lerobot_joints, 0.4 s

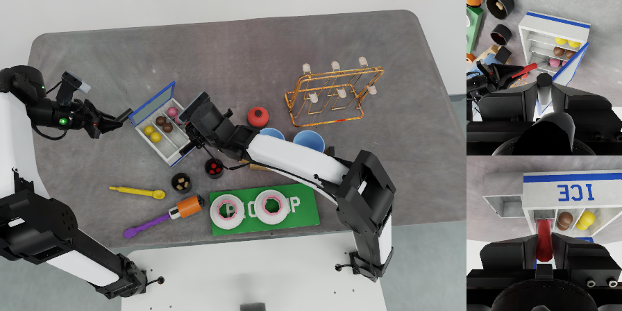R joints 50 120 90 -13 8 8, 382 118 103, 56 47 -68, -63 78 3, 17. L joints 18 106 101 -85 42 62, 365 297 196, 19 -63 -75, 72 61 -33, 17. Camera 35 33 796, 35 -2 -94, -8 -100 -1
{"right_j1.pos": 50.1, "right_j2.pos": 120.0, "right_j3.pos": 89.8, "right_j4.pos": -13.3, "right_j5.pos": 7.9, "right_j6.pos": 8.1, "right_grip.pos": 19, "left_j1.pos": 18.2, "left_j2.pos": 105.8, "left_j3.pos": 101.2, "left_j4.pos": -84.8, "left_j5.pos": 42.2, "left_j6.pos": 61.9, "left_grip.pos": 20}

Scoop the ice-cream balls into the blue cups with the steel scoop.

{"right_j1.pos": 51.4, "right_j2.pos": 109.7, "right_j3.pos": 73.8, "right_j4.pos": 3.5, "right_j5.pos": 10.8, "right_j6.pos": 7.2, "right_grip.pos": 0, "left_j1.pos": 18.2, "left_j2.pos": 105.7, "left_j3.pos": 101.2, "left_j4.pos": -85.2, "left_j5.pos": 42.4, "left_j6.pos": 61.8, "left_grip.pos": 13}
